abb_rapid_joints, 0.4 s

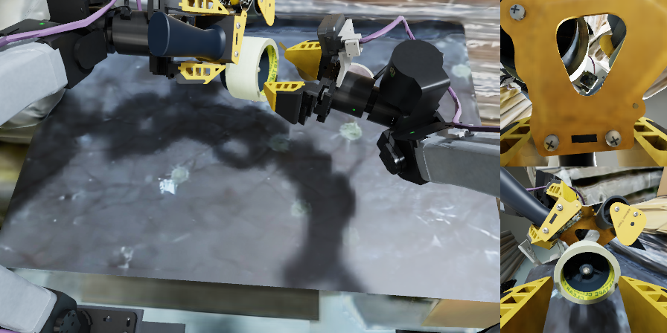R joints 25 105 50 54 -44 12, 379 -6 211, 36 93 -2, 91 -35 -22, 75. L joints -10 100 73 -3 76 -108, 376 80 276, 4 -99 -12, 74 -5 67, 60. Camera 27 -7 663, 40 8 -92, 7 -100 -5
T_ROB_R: MoveAbsJ [24.8,105.4,50.2,53.8,-44.1,11.7], vmax, fine, tool0;
T_ROB_R: g_MoveTo 75.2;
T_ROB_L: MoveAbsJ [-10.2,99.8,73.2,-3.1,76.1,-108.3], vmax, fine, tool0;
T_ROB_L: g_MoveTo 60.3;

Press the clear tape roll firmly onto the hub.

T_ROB_R: MoveAbsJ [25.5,106.8,51.7,53.6,-43.3,11.8], vmax, fine, tool0;
T_ROB_R: g_MoveTo 75.7;
T_ROB_L: g_MoveTo 21.7;
